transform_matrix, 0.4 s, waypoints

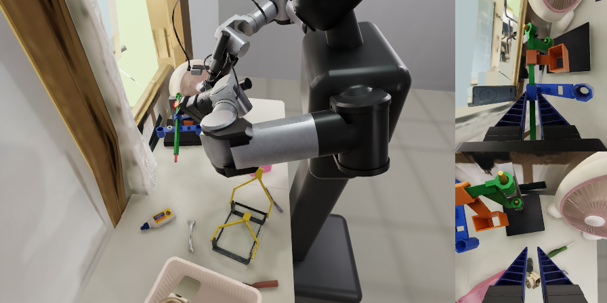R 414 -299 179, 42 1 -91, 3 -100 0, 23. L 481 -116 222, 73 -35 -58, -66 -17 -73, 22. Camera 215 637 828, 8 -70 -71, -99 -12 1
right matrix: 0.905 0.035 0.425 0.414 0.033 -0.999 0.012 -0.299 0.425 0.003 -0.905 0.179; gripper: 0.023
left matrix: -0.154 -0.662 0.733 0.481 -0.921 -0.173 -0.350 -0.116 0.359 -0.729 -0.583 0.222; gripper: 0.022

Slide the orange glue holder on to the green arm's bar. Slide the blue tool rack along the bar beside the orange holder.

right matrix: 0.912 0.019 0.410 0.408 0.019 -1.000 0.004 -0.312 0.410 0.004 -0.912 0.174; gripper: 0.024
left matrix: -0.157 -0.664 0.731 0.484 -0.920 -0.171 -0.353 -0.131 0.360 -0.728 -0.583 0.223; gripper: 0.000
